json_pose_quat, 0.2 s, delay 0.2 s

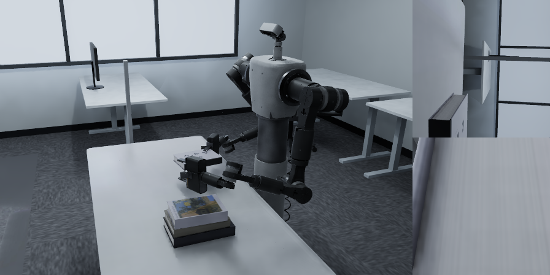R 332 -131 134, 68 73 2, 1 2 -100, 35. L 570 209 226, 40 -91 -10, 0 -10 99, 78. Camera 985 1678 929, -32 -88 -34, -94 34 0
{"right": {"position": [0.332, -0.131, 0.134], "rotation": [0.667, -0.649, 0.260, -0.258], "gripper": 0.035}, "left": {"position": [0.570, 0.209, 0.226], "rotation": [0.656, 0.728, 0.135, 0.150], "gripper": 0.078}}

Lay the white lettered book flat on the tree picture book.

{"right": {"position": [0.430, -0.101, 0.172], "rotation": [0.667, -0.662, 0.239, -0.245], "gripper": 0.000}, "left": {"position": [0.592, 0.133, 0.229], "rotation": [0.692, 0.695, 0.139, 0.137]}}
